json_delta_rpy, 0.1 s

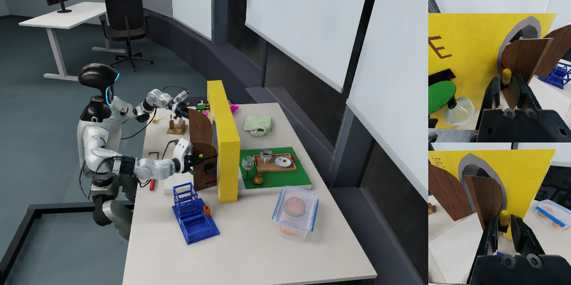R 385 -206 220, 77 60 -22, 61 -79 0, 18. L 375 91 219, 79 -58 -22, -59 -81 -1, 18. Camera 367 -1108 909, 6 82 -57, 100 -8 0

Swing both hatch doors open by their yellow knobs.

{"right": {"rotation": {"roll": 0.0, "pitch": 0.0, "yaw": -0.2}, "grip": 0.35}, "left": {"position": {"x": 0.9, "y": 0.1, "z": -0.1}, "grip": 0.36}}
